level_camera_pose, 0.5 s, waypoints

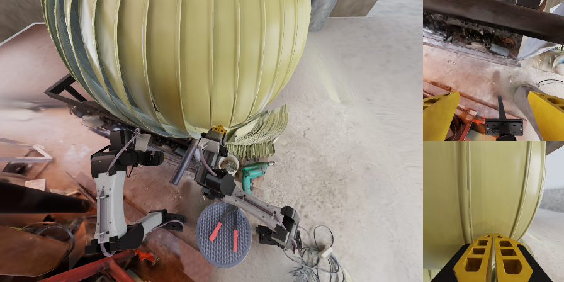R 8 396 270, 33 -24 91, 94 -3 -35, 0. L -326 590 259, 4 89 46, 99 1 -12, 94. Camera 887, -5 87 49, 100 6 0
R502599317533476591594497465000 L419648315504589546599501488094

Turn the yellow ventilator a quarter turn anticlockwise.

R506598323524472593597501475000
